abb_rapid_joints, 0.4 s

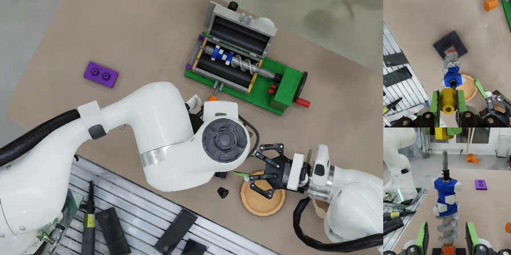R joints 100 -52 -79 -148 44 142 -116, 366 -79 186, -20 96 -19, 98 20 -1, 47. L joints -20 -4 -29 -101 -2 98 -117, 351 -8 295, 0 0 -100, 93 -36 0, 23. Camera 275 16 1325, 10 5 -99, 44 -90 0
T_ROB_R: MoveAbsJ [99.9,-52.4,-79.4,-148.0,43.9,142.2,-115.8], vmax, fine, tool0;
T_ROB_R: g_MoveTo 46.6;
T_ROB_L: MoveAbsJ [-20.1,-4.1,-28.5,-100.9,-2.2,98.2,-117.1], vmax, fine, tool0;
T_ROB_L: g_MoveTo 22.6;

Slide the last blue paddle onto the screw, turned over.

T_ROB_R: MoveAbsJ [101.3,-53.4,-81.7,-148.0,43.9,142.3,-117.8], vmax, fine, tool0;
T_ROB_R: g_MoveTo 46.3;
T_ROB_L: MoveAbsJ [-20.6,-1.8,-29.1,-98.8,-1.3,98.0,-115.6], vmax, fine, tool0;
T_ROB_L: g_MoveTo 0.0;
